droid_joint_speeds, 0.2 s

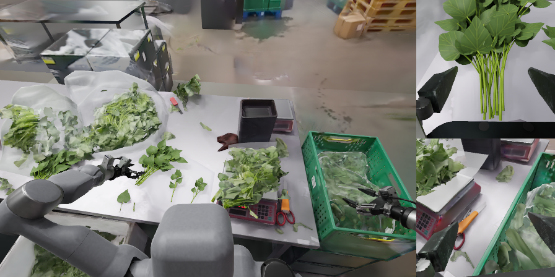R joints -152 36 140 89 55 -30 -78, 301 -580 290, 72 39 -58, 48 -88 0, 88. L joints 85 49 -11 -100 -113 -11 30, 531 384 113, 60 -38 -70, -55 -84 -1, 88. Camera -87 -42 1065, 66 4 -75, 2 -100 -3

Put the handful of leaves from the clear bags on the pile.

[0.00, 0.00, 0.00, 0.00, 0.00, 0.00, 0.00, 0.00, 0.21, -0.03, -0.13, 0.04, 0.00, -0.06, -0.12, 0.00]
